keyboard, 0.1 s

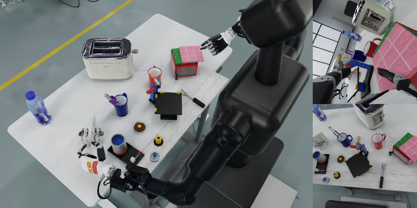R 241 958 1079, -96 18 -22, 6 89 45, 41, tips -16 101 204, -18 164 211, -23 117 143, -43 121 142, -62 127 142. L -286 1020 529, -19 -1 98, -98 0 -19, 28, tips 1 121 183, 6 175 185, 14 135 130, 34 139 128, 53 146 128. Camera 1135, 0 81 59, 100 0 0

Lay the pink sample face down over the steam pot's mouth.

R> d4 f4 w1 k3 e3 x3 L> z6
